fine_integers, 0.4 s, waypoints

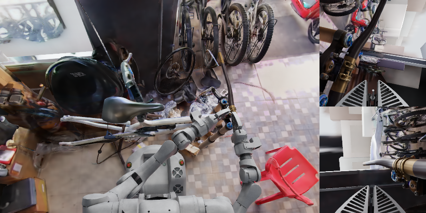R 483 -435 1291, 99 3 -13, -14 4 -99, 7. L 502 -401 1289, 51 -84 -17, 21 -7 98, 17. Camera 18 7 2434, 42 -2 -91, -3 -100 1
48263,-43543,129057,-12937,13034,-10924,666,50201,-40113,128918,16504,5906,2967,1656

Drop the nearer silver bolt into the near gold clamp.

48308,-43563,129186,-13308,12652,-11070,0,49694,-37817,129057,16843,5259,3470,1782
